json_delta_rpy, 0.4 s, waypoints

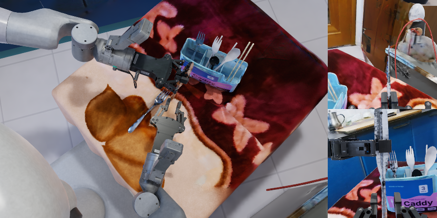R 402 12 171, 80 60 4, 59 -78 -19, 22. L 455 38 231, 59 -78 -20, -76 -62 20, 4. Camera 218 -186 1020, 18 23 -96, 79 -61 0

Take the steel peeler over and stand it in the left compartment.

{"right": {"position": {"x": -14.9, "y": -47.0, "z": -2.2}, "rotation": {"roll": -6.6, "pitch": 8.8, "yaw": -4.3}}, "left": {"position": {"x": 13.9, "y": 13.2, "z": 10.2}, "rotation": {"roll": 0.7, "pitch": -3.4, "yaw": 11.3}, "grip": 0.00}}
